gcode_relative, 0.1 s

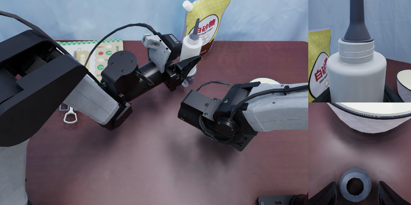R 210 -189 28, 39 -41 -82, -72 -70 1, 46. L 346 -69 159, 50 -86 10, -87 -50 2, 44. Camera -27 47 584, 49 -5 -87, -5 -100 3

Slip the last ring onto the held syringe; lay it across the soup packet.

T1 G91 G1 X0.0 Y0.0 Z0.0 A0.0 B0.0 C0.0 S47.4
T2 G91 G1 X0.0 Y0.0 Z0.0 A0.0 B0.0 C0.0 S31.2
